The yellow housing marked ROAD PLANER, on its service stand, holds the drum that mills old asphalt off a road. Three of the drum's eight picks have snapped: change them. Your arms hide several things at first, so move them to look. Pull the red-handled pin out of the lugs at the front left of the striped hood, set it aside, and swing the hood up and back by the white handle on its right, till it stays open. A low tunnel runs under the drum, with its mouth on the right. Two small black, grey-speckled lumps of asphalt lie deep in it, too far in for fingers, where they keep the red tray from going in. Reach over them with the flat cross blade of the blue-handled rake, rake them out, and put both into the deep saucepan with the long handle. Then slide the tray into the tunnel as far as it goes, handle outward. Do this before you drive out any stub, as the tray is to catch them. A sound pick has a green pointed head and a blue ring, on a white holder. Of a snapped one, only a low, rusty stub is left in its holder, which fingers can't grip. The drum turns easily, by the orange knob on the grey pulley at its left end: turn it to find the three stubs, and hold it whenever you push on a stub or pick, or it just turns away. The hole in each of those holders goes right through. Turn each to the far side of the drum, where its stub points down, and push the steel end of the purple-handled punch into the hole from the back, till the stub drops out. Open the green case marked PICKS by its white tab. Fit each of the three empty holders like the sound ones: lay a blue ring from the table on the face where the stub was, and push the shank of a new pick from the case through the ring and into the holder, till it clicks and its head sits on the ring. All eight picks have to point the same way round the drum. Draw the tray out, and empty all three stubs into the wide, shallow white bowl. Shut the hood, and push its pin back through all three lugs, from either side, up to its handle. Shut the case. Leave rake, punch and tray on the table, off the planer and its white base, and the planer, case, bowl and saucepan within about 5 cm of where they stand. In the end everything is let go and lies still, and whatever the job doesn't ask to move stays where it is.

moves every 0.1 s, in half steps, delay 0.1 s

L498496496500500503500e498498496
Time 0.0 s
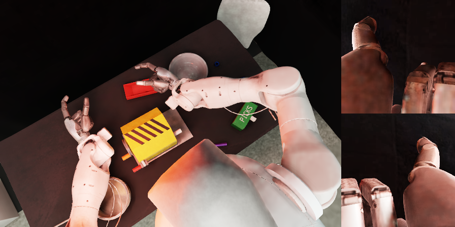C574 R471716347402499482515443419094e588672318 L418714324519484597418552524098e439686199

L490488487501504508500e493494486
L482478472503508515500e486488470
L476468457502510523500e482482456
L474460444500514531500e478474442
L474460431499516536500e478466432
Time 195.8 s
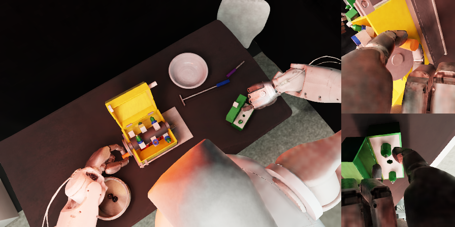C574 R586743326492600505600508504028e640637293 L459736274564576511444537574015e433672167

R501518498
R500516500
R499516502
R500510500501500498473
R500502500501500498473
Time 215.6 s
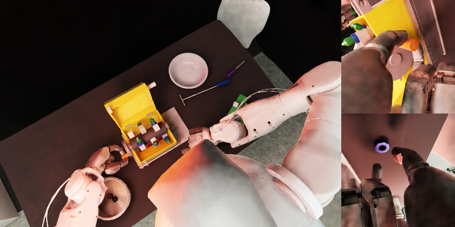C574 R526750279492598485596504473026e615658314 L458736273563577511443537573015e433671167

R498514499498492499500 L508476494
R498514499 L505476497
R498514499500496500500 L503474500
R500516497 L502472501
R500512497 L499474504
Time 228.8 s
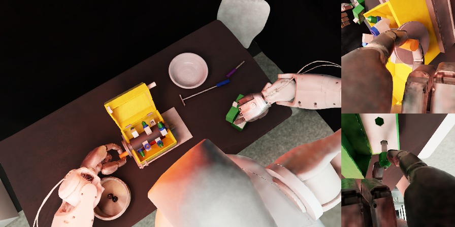C574 R576739311493600495600507507014e639633294 L458726273564576511443537574014e432668165

R502480501e493474502
R502492501e492484506
R503500497
hold
hold
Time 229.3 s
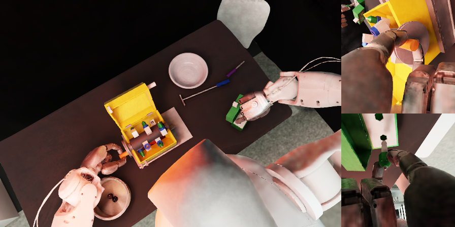C574 R576736311493600495600507507014e639632295 L458726273564576511443537574014e432668165

hold
R470492486495500506490e500510503
R399468446480500520490e501530508
R331428400466498534490e497554516
R309386363457490539490e492566519
R335362348454480537490e486568522
R387366364460478529490e482556521
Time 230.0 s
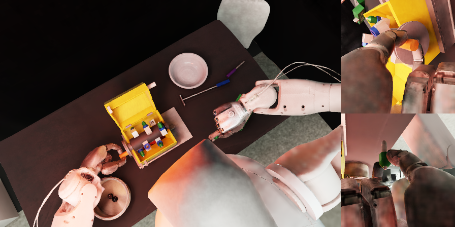C574 R537713282468587462593537506014e638641297 L458726273564576511443537574014e432668165

R444410411476484516490e488534511
R484468466492492506490e496514505
R498496493
hold
hold
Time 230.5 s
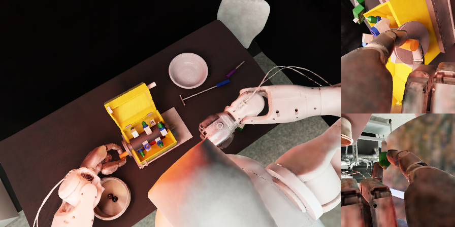C574 R530702271465580451589544509014e634650301 L458726273564576511443537574014e432668165

hold
R493504505e497508503
R477510515501504498490e488526511
R454516524502504494490e472546521
R432520529505504491490e450564534
R412518530509502489490e429568545
R399518524512498486490e404560552
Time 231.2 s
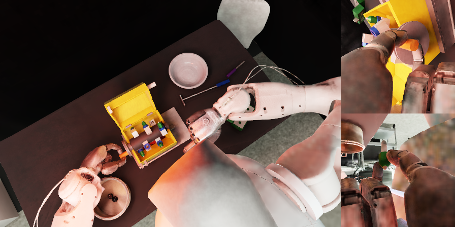C574 R515706278469584455592538507014e623659307 L458726273564576511443537574014e432668165

R391516518517496483490e383544556
R392512511524494478490e370524553
R398506506529492478490e365502546
R408500504532494480490e374482535
R425498505533496483490e391472524
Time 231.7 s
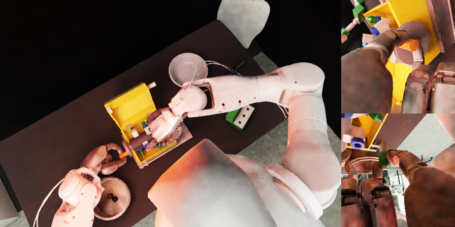C574 R488710281489596476597515517014e594666319 L458726273564576511443537574014e432668165

R446496505526496488490e419472513
R469496503516498493490e451482506
R489498501505498497490e483492501
hold
hold
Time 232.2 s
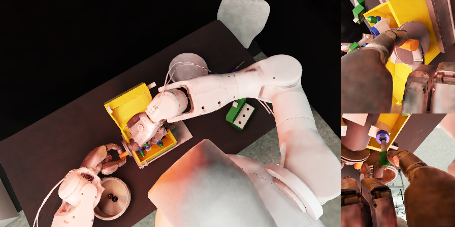C574 R480709282496599488598507521014e580661322 L458726273564576511443537574014e432668165

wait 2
R500506500
R497514500
R498518499
R501516498
R500510500
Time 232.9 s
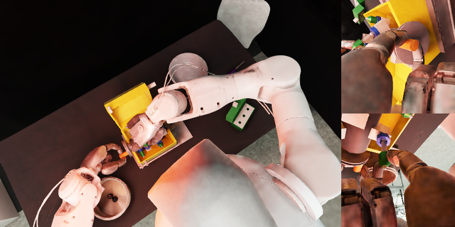C574 R480712282496599488598507521014e579662321 L458726273564576511443537574014e432668165

R500508500
R500510500e500490503
R500512500e500488503
R502506501
R500506500
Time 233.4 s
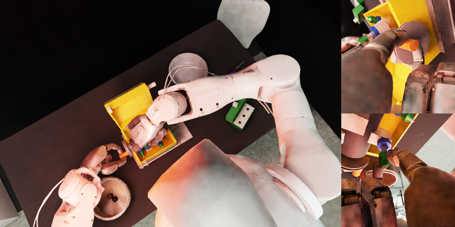C574 R480715282496599488598507521014e579661322 L458726273564576511443537574014e432668165

R500508500
R500508500
R500506500
R500506500 L499498502
R500508500 L499496502
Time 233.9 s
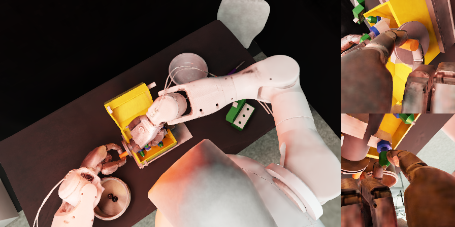C574 R480716282496599488598507521014e579661321 L458726273564576511443537574014e432668165

R500508500e500488503 L499496504
R500506500e500486503 L499496504
R500504500 L499496504
R500506500 L499496504
R500508500 L499496504
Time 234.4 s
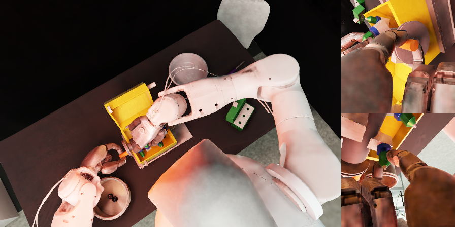C574 R480718282496599488598507521014e578661322 L458725274564576511443537574014e432668165

R501508498 L497496503
R501508498 L499496504
R500508500 L498494506
R502506501 L498494506
R502506501 L498494506
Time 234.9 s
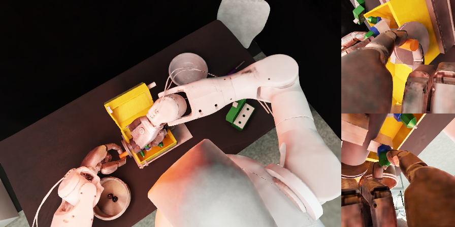C574 R480719281496599487597507521014e578661322 L458726273564576510444538574014e432668165

R502506501 L498494506
R502504501 L498494506
R502504501 L498494506
R502506501 L498494506
R502506501 L498494506
R502504501 L498494506
R502504501 L498494506
R502504501 L498494506
R502504501 L498494506
R502506501 L498494506
R502506501 L498494506
R502502501502502501516 L500496503
R502498501502502501516 L502498501
R500494503501500498512
R499488502
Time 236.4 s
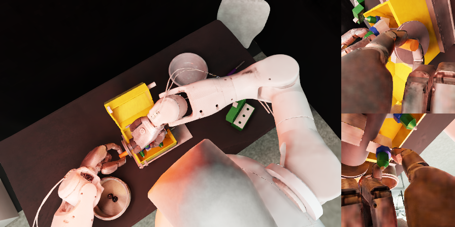C574 R480718282495599488598507521025e579661322 L458725274564576511443537574014e432668165

R500488500
R500490500
R500490503500500500512
R500490500500500500512
R500492500500502500506
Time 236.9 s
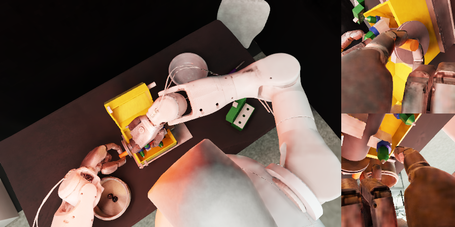C574 R480716282496599488598507521036e579659322 L458725274564576511443537574014e432668165

R500492500e500484503
R502494501e499482504
R500492503
R499496502
R500496500500500500512
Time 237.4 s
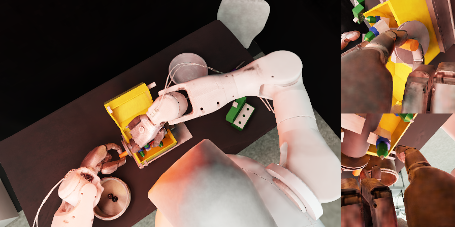C574 R480714282495599488598507520036e579657322 L458725274564576511443537574014e432668165

R500494500500500500512
R500492500500500500506
R502492501
R502494501
R500494500
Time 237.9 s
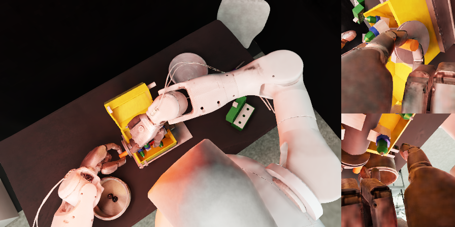C574 R480712282495599488598507520047e579656323 L458725274564576511443537574014e432668165

R500494500
R500496500
hold
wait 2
R511496515503502497500e512494502
R540484549508506491500e539476504
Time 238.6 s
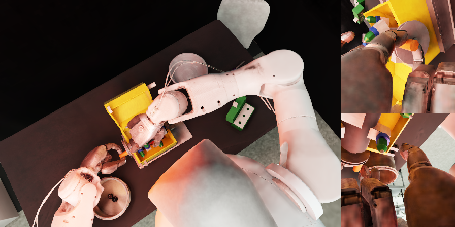C574 R481711283496599489598506520047e583654322 L458725274564576511443537574014e432668165

R573468585513514485500e570458504
R603452605514522480500e598446496
R621440604512526479500e612446485
R626436590510528479500e613452472
R617440566506526484500e601464464
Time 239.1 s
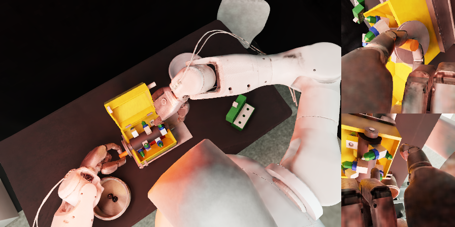C574 R509698307514599499599486500047e602644320 L458725274564576511443537574014e432668165

R593452542503522490500e581476466
R556470521501514493500e548488477
R520490507e515496492
R503498503
hold
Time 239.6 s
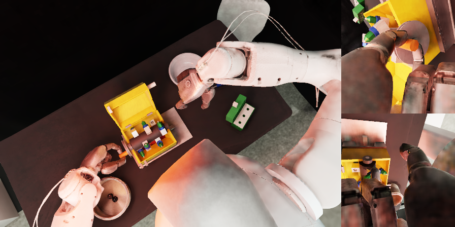C574 R522691313519598498598481490047e618640314 L458725274564576511443537574014e432668165

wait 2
R540556536501518490500e523512488
R657680596504552464500e569530459
R631640568502540470500e552520466
R685646541502540460500e556512455
R723660533506542453500e562510448
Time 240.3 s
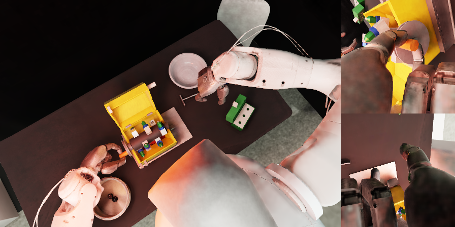C574 R554724329542590492581459459047e626643308 L458725274564576511443537574014e432668165

R621576505501520474500e532502472
R520512498
hold
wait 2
R508506494
R515514489
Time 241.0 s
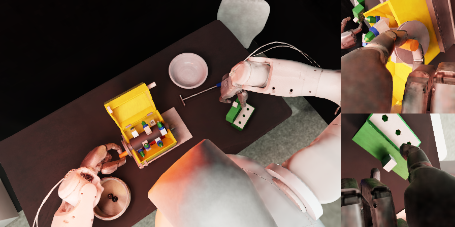C574 R570734328551585488572450452047e633644303 L458725274564576511443537574014e432668165

R514512493
R515498492
R519490487
R520486488
R520484488
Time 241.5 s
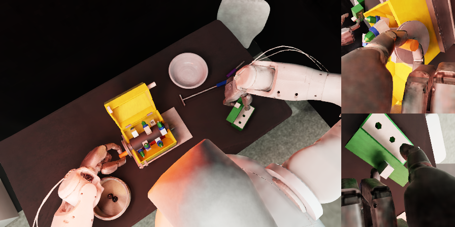C574 R575733325551585488572450452047e636643299 L458725274564576511443537574014e432668165

R514488493
R515490492
R520488488
R515492492
R515496492
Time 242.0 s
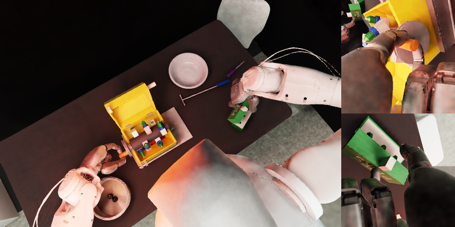C574 R579731323551585488572450452047e640642294 L458725274564576511443537574014e432668165

R522496487
R516496490
R516500490
R522502487
R517502489
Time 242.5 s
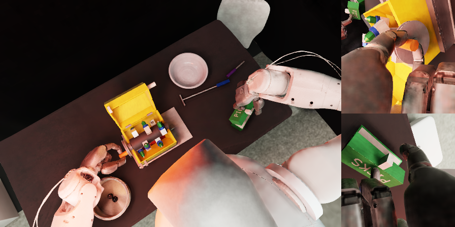C574 R584730320551585488572450452047e643640289 L458725274564576511443537574014e432668165

R516504490
R520506485
R516506490
R515508492e501484496
R519512487e502480494
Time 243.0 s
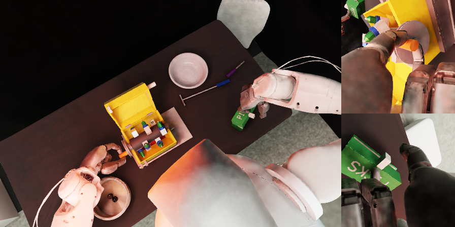C574 R588731317551585488572450452047e645639286 L458725274564576511443537574014e432668165

R516510487
R511508493
R512510495
R508512496
R504512498
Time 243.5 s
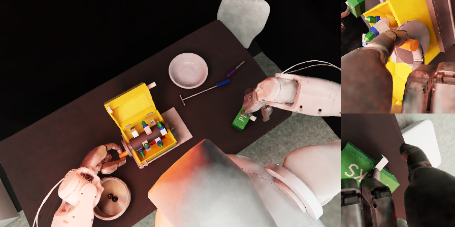C574 R591734315551585488572450452048e646636285 L458725274564576511443537574014e432668165

R500494500
R500478500e501482496
R502484501e498482499
R503486497498500499496
R500476500
